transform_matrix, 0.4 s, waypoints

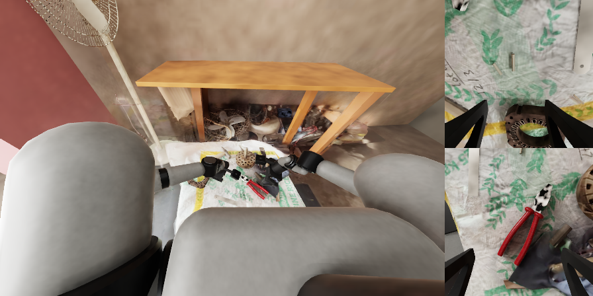R 399 -153 165, 11 40 -91, 97 -26 0, 89. L 441 63 105, 17 -7 -98, -90 40 -19, 59. Base. Camera 63 60 717, 69 -1 -72, 0 -100 1
right matrix: 0.238 0.965 0.108 0.399 0.877 -0.261 0.404 -0.153 0.418 -0.001 -0.908 0.165; gripper: 0.089
left matrix: -0.411 -0.895 0.174 0.441 -0.912 0.405 -0.071 0.063 -0.007 -0.187 -0.982 0.105; gripper: 0.059
base: 0.000 0.000 0.000

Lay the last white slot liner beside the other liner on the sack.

right matrix: 0.248 0.963 0.105 0.399 0.873 -0.269 0.406 -0.153 0.420 -0.009 -0.908 0.165
left matrix: -0.411 -0.895 0.174 0.438 -0.912 0.405 -0.071 0.067 -0.007 -0.187 -0.982 0.107; gripper: 0.060
